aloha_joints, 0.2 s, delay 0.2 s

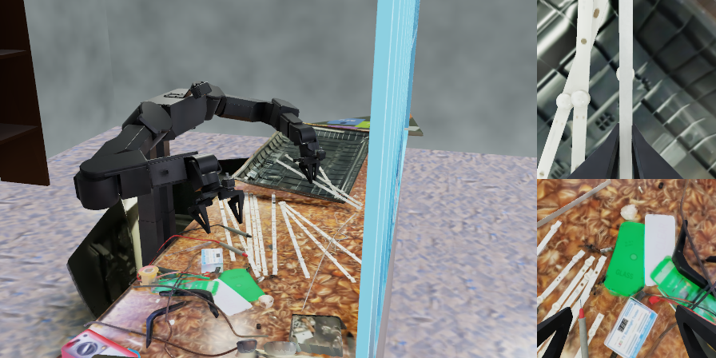R joints -44 75 49 -126 -63 -77 73, 371 -443 138, 47 -30 -83, -53 -85 1, 99. L joints 64 -52 -75 108 73 12 -69, 441 194 50, 26 -23 -94, -67 -74 -1, 10. Camera 937 -1674 759, -32 88 -34, 94 34 0
[1.117, -0.901, -1.311, 1.886, 1.275, 0.216, -1.211, 0.10, -0.775, 1.313, 0.851, -2.194, -1.091, -1.349, 1.277, 0.99]

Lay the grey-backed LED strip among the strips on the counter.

[1.175, -0.766, -1.307, 1.778, 1.277, 0.214, -1.243, 0.02, -0.775, 1.313, 0.851, -2.194, -1.091, -1.349, 1.277, 0.99]
